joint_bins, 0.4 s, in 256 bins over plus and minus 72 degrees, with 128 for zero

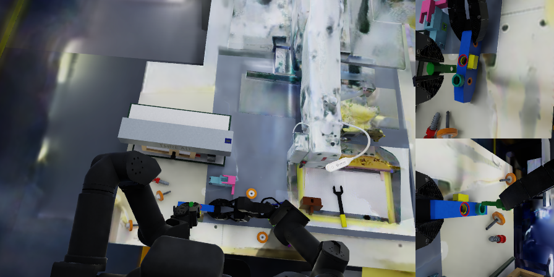R joints -26 -40 72 -66 -25 -26 39, 318 -50 26, 3 89 -46, 100 -3 0, 26. L joints -98 1 -151 -135 -17 68 -39, 305 29 117, 45 -6 -89, -7 99 -10, 19. Camera 62 -41 1441, 37 2 -93, 9 -100 1

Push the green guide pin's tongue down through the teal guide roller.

128 128 128 128 128 128 128 46 131 130 127 132 119 123 121 0
